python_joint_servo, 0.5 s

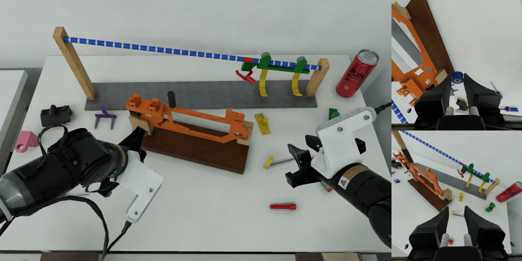R joints 21 49 -31 -2 23 -6, 249 -201 204, 76 26 -60, 41 -91 12, 31. L joints -41 77 -50 11 48 75, 245 133 136, 38 -10 -92, -76 53 -37, 25. Camera -4 -7 705, 50 2 -87, 1 -100 -1
right.servo_j([0.362, 0.850, -0.533, -0.031, 0.403, -0.104])
right.gripper.move(0.031)
left.servo_j([-0.717, 1.336, -0.867, 0.191, 0.834, 1.314])
left.gripper.move(0.025)

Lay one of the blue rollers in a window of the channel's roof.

right.gripper.move(0.030)
left.servo_j([-0.598, 1.267, -0.806, -0.326, 0.370, 1.127])
left.gripper.move(0.018)
